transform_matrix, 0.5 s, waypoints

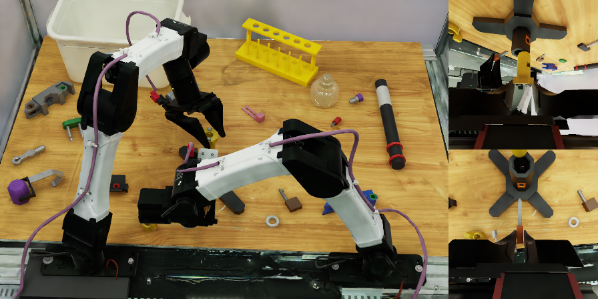R 114 71 59, 72 -7 -69, -8 -100 2, 14. L 252 54 152, -38 -32 -87, 71 -71 -5, 40. Camera -668 0 1199, 64 2 -77, 3 -100 0
right matrix: 0.685 -0.080 0.724 0.114 -0.042 -0.997 -0.071 0.071 0.727 0.018 -0.686 0.059; gripper: 0.014
left matrix: 0.596 0.705 -0.384 0.252 0.632 -0.707 -0.318 0.054 -0.496 -0.054 -0.867 0.152; gripper: 0.040

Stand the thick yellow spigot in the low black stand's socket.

right matrix: 0.698 -0.088 0.711 0.114 -0.048 -0.996 -0.076 0.071 0.715 0.019 -0.699 0.057; gripper: 0.000
left matrix: 0.644 0.658 -0.391 0.236 0.591 -0.752 -0.293 0.054 -0.487 -0.042 -0.872 0.148; gripper: 0.000
